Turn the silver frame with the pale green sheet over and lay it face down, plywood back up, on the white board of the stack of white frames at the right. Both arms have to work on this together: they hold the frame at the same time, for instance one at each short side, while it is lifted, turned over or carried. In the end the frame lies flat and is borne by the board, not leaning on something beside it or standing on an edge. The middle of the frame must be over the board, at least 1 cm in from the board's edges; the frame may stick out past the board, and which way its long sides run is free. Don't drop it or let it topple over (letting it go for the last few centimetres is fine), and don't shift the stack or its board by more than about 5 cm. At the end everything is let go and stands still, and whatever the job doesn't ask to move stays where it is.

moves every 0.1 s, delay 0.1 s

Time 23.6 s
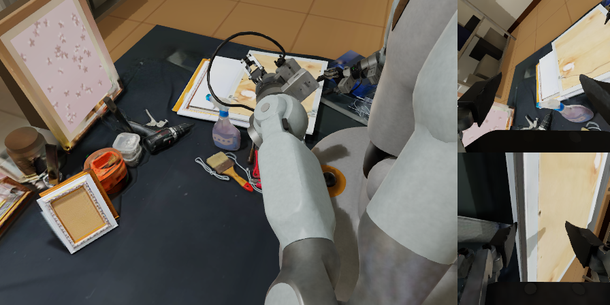C549 R588712521427564522438423517058e625578483 L523630437496533594567571477091e529606275

R522503492497500493500
R524488492497500491500
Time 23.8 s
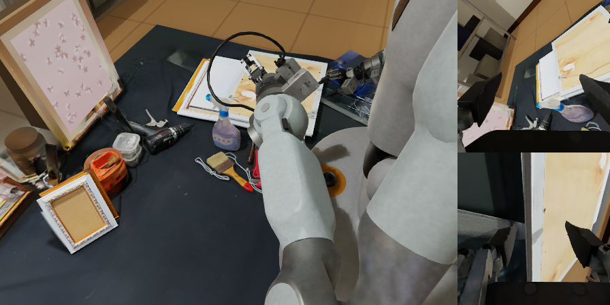C549 R592712520430568522435427518058e626575485 L523630437496533594567571477091e529606275

R529478487496499488500
R522464490496500489534
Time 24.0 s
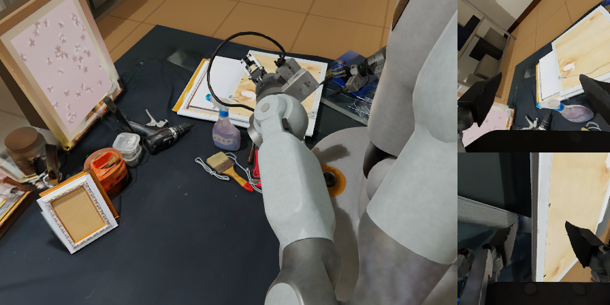C549 R597709519434573520430431519058e627569487 L523630437496533594567571477091e529606275

R514458489496500491534
R505455490496500494525
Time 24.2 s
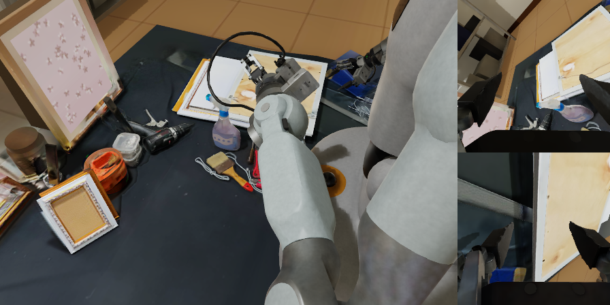C549 R601701518440578519425437520075e630556491 L523630437496533594567571477091e529606275

R502454492497501494508
R498473495498501497500
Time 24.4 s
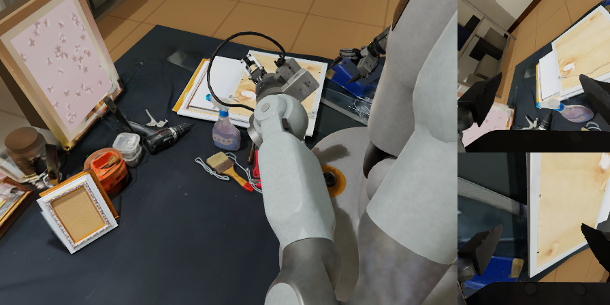C549 R603692517444581517421442521091e633544492 L523630437496533594567571477091e529606275

R496492495
R499502493
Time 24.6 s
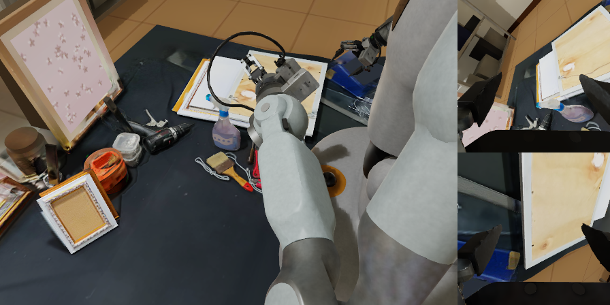C549 R602687518445582517421443522092e635537492 L523630437496533594567571477091e529606275

R500502495
R500502495
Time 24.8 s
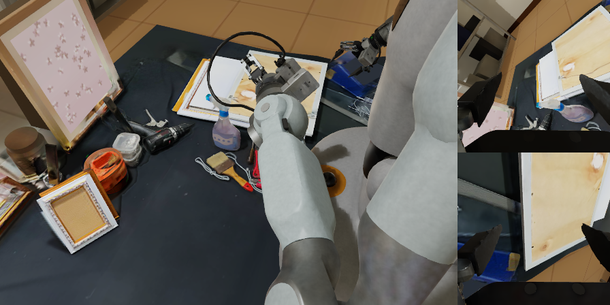C549 R602687517445582517421443523092e635537492 L523630437496533594567571477091e529606275

R501502496
R501502497
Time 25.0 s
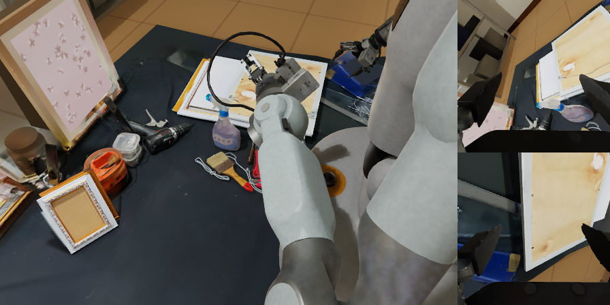C549 R602687517445582517421443523092e635537492 L523630437496533594567571477091e529606275

R501501498
hold
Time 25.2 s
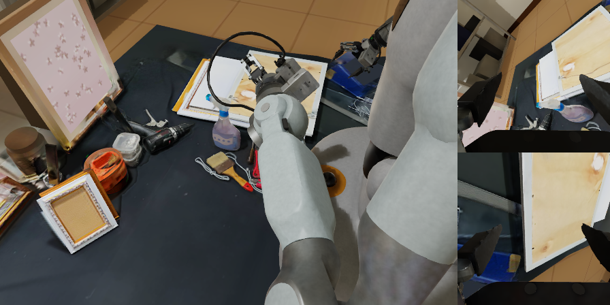C549 R602687517445582516421443523092e635537492 L523630437496533594567571477091e529606275

hold
hold
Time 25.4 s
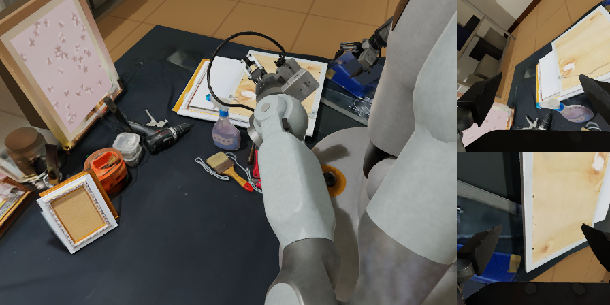C549 R602687516445582516421443523092e635537492 L523630437496533594567571477091e529606275

hold
hold
